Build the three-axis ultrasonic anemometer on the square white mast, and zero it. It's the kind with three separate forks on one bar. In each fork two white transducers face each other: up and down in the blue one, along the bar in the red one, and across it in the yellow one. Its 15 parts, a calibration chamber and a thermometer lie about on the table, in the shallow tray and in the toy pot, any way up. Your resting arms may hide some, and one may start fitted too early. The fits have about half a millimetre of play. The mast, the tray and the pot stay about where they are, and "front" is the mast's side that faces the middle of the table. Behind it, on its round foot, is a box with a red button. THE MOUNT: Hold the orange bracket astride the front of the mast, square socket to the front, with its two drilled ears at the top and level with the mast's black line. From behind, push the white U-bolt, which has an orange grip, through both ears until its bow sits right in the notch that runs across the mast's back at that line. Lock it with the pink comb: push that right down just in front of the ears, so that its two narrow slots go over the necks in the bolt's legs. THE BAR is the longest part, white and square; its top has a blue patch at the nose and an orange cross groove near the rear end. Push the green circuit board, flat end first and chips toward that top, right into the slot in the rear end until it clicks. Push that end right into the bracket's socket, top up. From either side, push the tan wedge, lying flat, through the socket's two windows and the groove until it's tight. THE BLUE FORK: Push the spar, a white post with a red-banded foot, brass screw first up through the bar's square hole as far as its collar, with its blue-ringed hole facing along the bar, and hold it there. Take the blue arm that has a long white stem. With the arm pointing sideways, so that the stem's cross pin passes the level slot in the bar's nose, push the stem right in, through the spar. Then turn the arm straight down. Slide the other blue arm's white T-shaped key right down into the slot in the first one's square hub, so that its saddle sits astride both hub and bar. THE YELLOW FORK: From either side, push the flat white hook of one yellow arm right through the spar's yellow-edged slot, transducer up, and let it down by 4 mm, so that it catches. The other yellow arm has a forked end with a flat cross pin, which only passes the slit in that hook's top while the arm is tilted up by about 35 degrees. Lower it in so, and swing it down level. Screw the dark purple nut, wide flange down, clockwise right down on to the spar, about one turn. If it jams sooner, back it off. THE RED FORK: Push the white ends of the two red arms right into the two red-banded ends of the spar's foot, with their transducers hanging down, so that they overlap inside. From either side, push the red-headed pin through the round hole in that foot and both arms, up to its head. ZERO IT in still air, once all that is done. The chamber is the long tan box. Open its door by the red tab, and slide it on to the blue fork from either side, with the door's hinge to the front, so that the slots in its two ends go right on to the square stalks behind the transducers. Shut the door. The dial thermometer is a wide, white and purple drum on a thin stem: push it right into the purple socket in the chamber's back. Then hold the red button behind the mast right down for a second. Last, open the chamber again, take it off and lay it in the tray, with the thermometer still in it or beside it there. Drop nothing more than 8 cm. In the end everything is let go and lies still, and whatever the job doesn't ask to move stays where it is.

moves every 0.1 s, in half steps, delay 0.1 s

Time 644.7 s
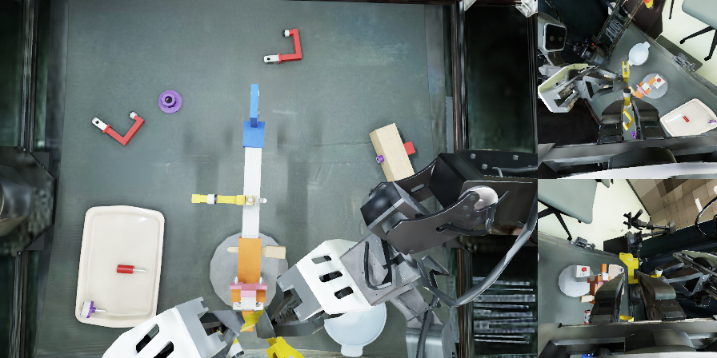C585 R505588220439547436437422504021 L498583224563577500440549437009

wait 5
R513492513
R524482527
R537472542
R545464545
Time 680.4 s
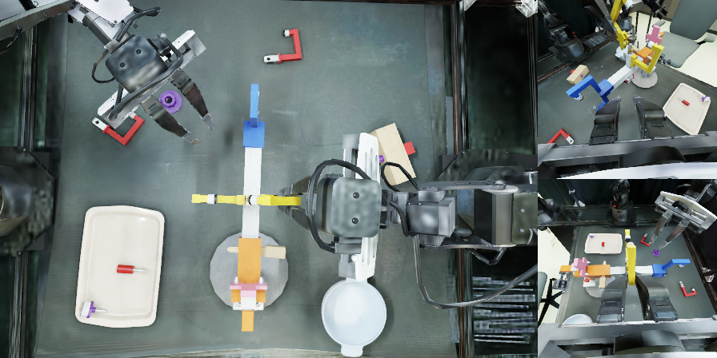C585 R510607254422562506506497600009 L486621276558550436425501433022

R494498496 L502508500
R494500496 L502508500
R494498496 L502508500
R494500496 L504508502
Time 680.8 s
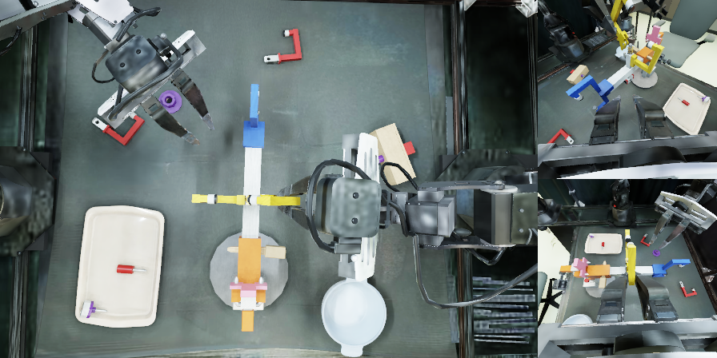C585 R510607254422562506506497600009 L485621276558550436425501433022

R494504498498500500491 L502510500
R494510498496502502491 L502508502
R494512498 L502506502
R494512500 L502506502
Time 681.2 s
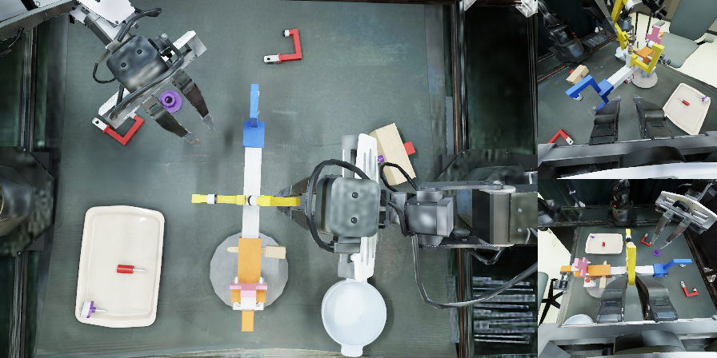C585 R510607253422562506506498600009 L486621276558550436425501434022

R496508500 L502504500
R496504500 L502506502
R494502500 L502506502
R494502502 L502506502
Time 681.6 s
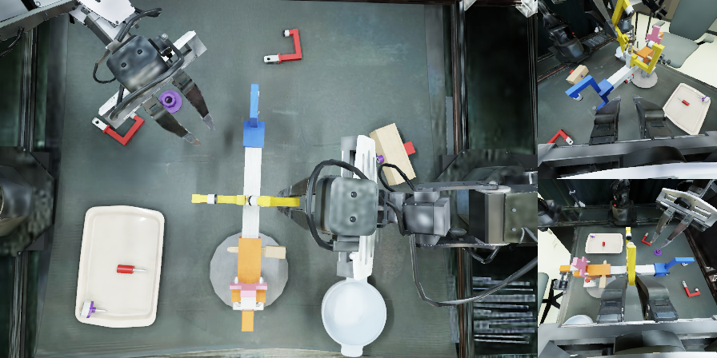C585 R510608253422562506506499600009 L486621276558550436425501434022

R494502500 L502506502
R494502500 L502506500
R494500500 L502506502
R494502498 L502506502
R494502500 L502504502
R494502500 L502504502
R494500500 L502504502
R494500500 L500504502
R494502500 L502504502
R494502500 L502504500
R494500500 L502504502
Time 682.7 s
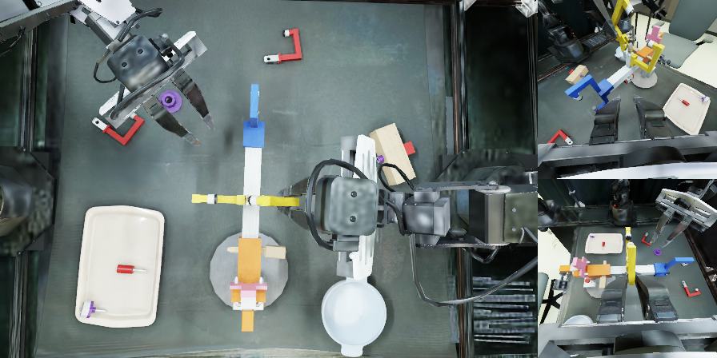C585 R510608253421562506506499600009 L486621276558550435425501434022

R494500500 L500504502
R494502500 L502504502
R494500500502498502491 L502506502
R494500500 L500504500
R494500500 L502504502
R496504502 L500504500
R496508500
R496508502 L500504500
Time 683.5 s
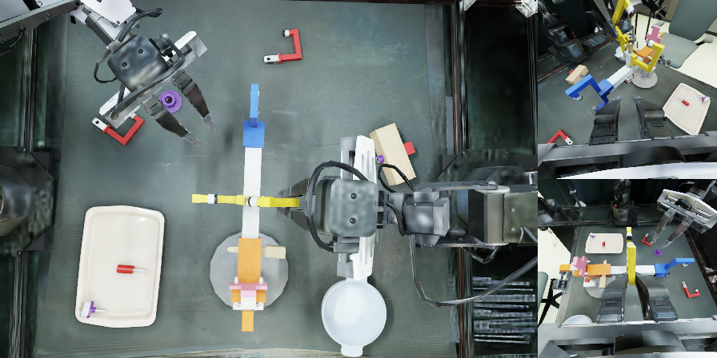C585 R510609253421562505505498600009 L486621276558550435425501434022

R496510502 L500504502
R496510502 L502504500
R498512502
R498514502 L500504502
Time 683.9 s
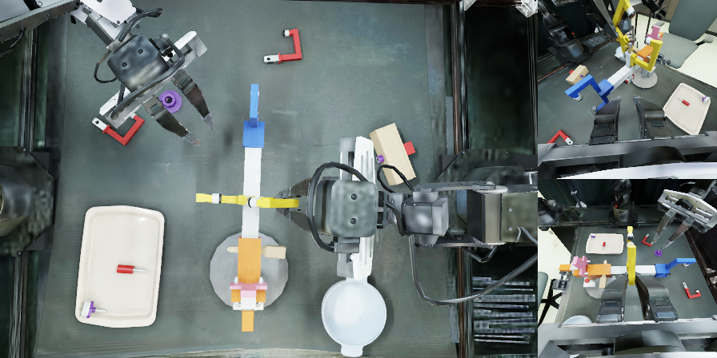C585 R510609253421561505505498600009 L486621276558550435425501434022

R498514504
R498512502
R498512502
R498512502
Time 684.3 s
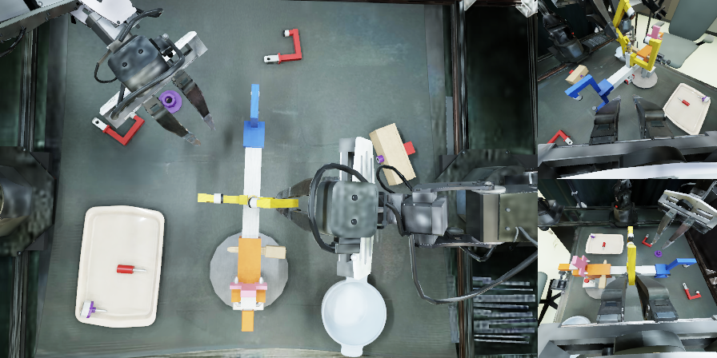C585 R510610253420560505504498600009 L486621276558550435425501434022

R498510504
R498512502
R498514502
R498512504
R500512502
R498512502
R498512504
R498512502
R498512502
R498510502
R498512502
R498508502498502496491
R498502502498502494491
R496494502
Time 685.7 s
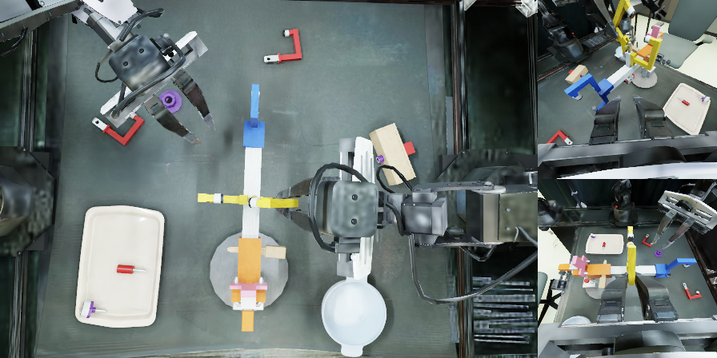C585 R510610253420560505505498600009 L486622276558549435425501434022

R496492502
R494488504500502496491
R492482504
R494484502
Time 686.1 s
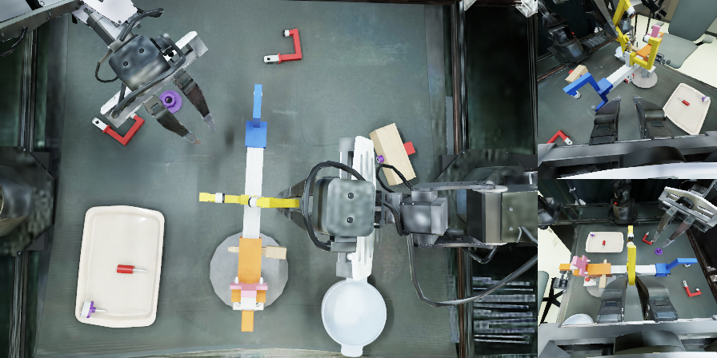C585 R510609253423563505505499600009 L486622276558549435425501434022

R494488502
R492490502
R492492504
R492494504
R494494502
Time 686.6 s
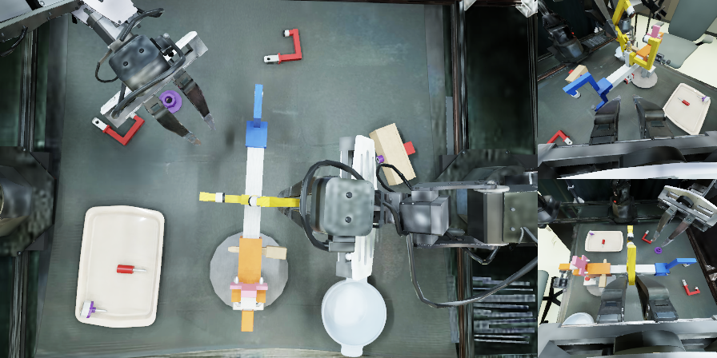C585 R510609253423564505506498600009 L486622276558549435425501434022

R492496502
R494498500
R494498500
R494498500
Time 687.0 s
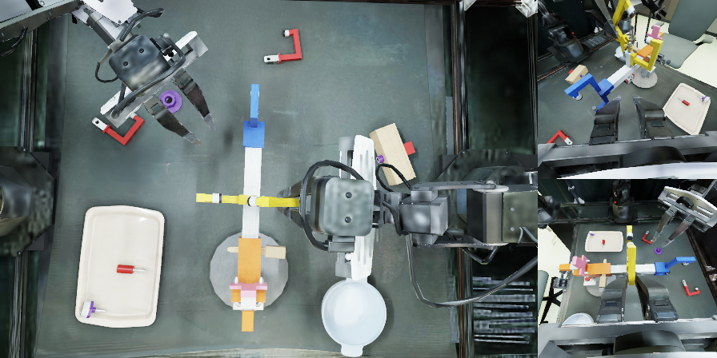C585 R510609253423564505506498600009 L486622276558549435425501434022

R496500502
R496502504
R496504502
R496504502
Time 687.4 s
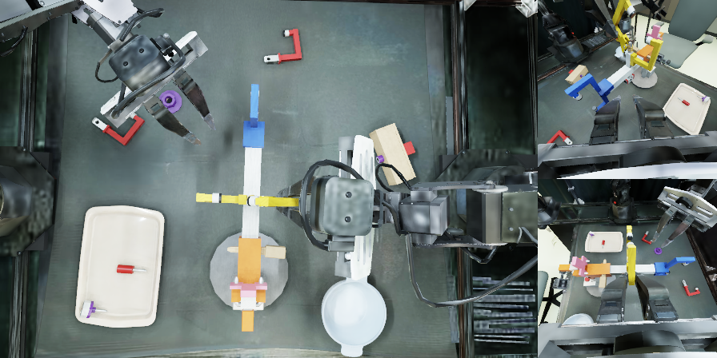C585 R510609253423563505506499600009 L486622276558549435425501434022

R498504502
R498506502
R498506500
R498508500
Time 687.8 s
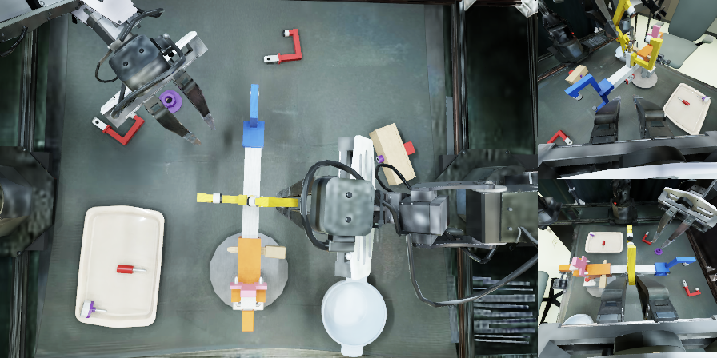C585 R510609253422563505506498600009 L486622276558549435425501434022

R498508502
R498508502
R498508502
R498506500
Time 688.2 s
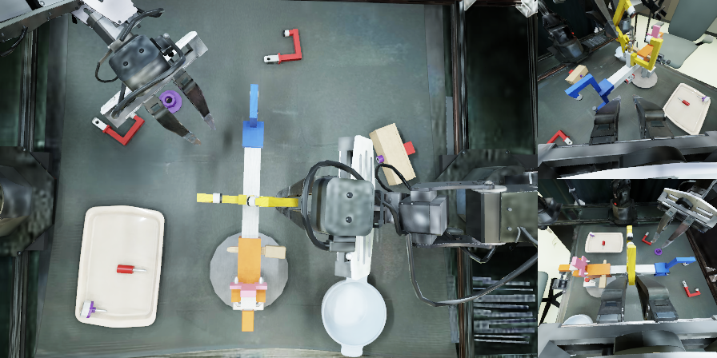C585 R510609253422563505506498600009 L486622276558549435425501434022

R498506500
R498506500
R498506502
R498506502
R498506502
R498506500
R498506502
R498506500
R498506502
R498500500
R496494500
R496488500
R496482502
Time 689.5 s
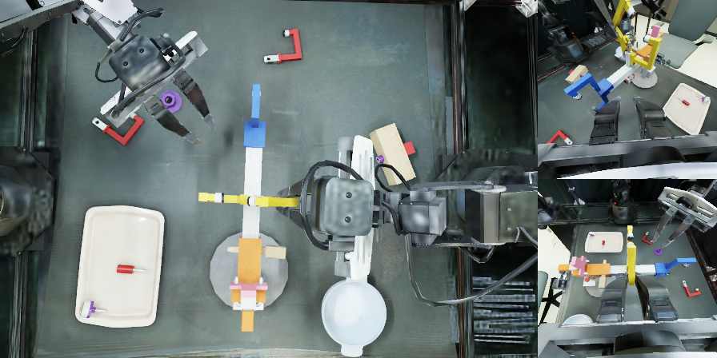C585 R510609253423563505506498600009 L486622276558549435425501434022

R494484504
R494486504
R494488502
R492488504
